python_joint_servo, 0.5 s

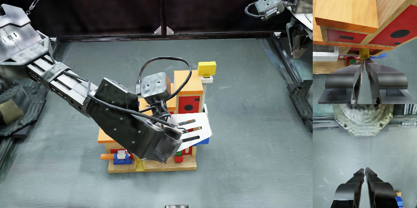R joints -1 -39 38 1 90 1, -2 -312 210, 0 0 -100, -100 2 0, 0. L joints -36 44 -36 43 93 -135, -189 -30 128, 65 -28 -71, -1 -93 36, 0. Camera -562 8 586, 72 3 -70, 1 -100 -3
right.servo_j([-0.016, -0.685, 0.659, 0.011, 1.574, 0.017])
right.gripper.move(0.000)
left.servo_j([-0.629, 0.764, -0.623, 0.748, 1.632, -2.365])
left.gripper.move(0.000)

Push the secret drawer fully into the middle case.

left.servo_j([-0.621, 0.761, -0.613, 0.750, 1.628, -2.384])
